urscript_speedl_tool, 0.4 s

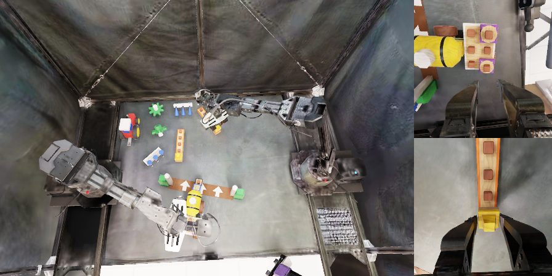R 41 990 511, -2 100 1, 82 0 58, 31. L -105 882 68, 0 100 -1, -9 -1 -100, 28. Camera 1033, 0 91 42, 100 0 0

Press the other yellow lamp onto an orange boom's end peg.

speedl(in_tool([0.002, -0.004, 0.004, 0.00, 0.00, 0.00]), a=5) # right
rq_move(255) # right
speedl(in_tool([0.000, 0.000, 0.000, 0.00, 0.00, 0.00]), a=5) # left
rq_move(143) # left
